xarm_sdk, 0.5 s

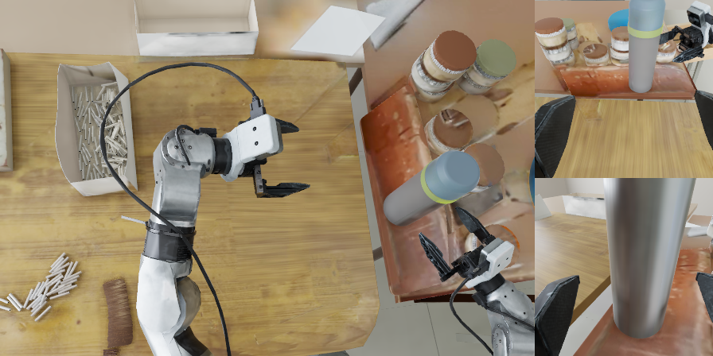R 305 -239 93, 86 51 -7, 51 -86 -2, 82. L 377 41 228, 9 -96 -27, -100 -9 -1, 81. Camera 130 191 876, 31 -15 -94, -5 -99 14
right.set_servo_cartesian([305.3, -238.6, 92.7, -166.5, -85.9, 17.2])
right.set_gripper_position(845)
left.set_servo_cartesian([377.4, 41.0, 227.6, -176.9, -74.0, -88.1])
left.set_gripper_position(841)

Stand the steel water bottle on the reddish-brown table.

finish()
